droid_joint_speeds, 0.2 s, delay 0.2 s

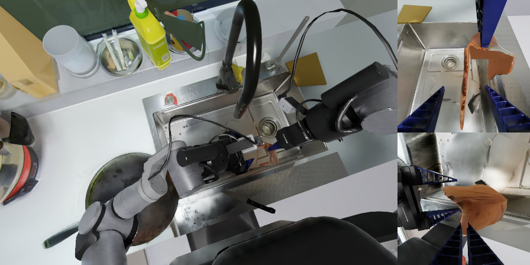R joints -13 -78 -7 -133 -108 88 -42, 227 -214 356, 0 44 -90, -1 -90 -44, 9. L joints -44 25 -46 -119 56 66 103, 250 -162 299, 0 -80 -60, -100 0 0, 70. Camera 217 22 937, 21 -7 -97, -32 -95 0

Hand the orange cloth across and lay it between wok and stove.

[0.00, 0.00, 0.00, 0.00, 0.00, 0.00, 0.00, 1.00, -0.03, 0.00, 0.01, 0.04, 0.07, 0.00, 0.06, 0.71]
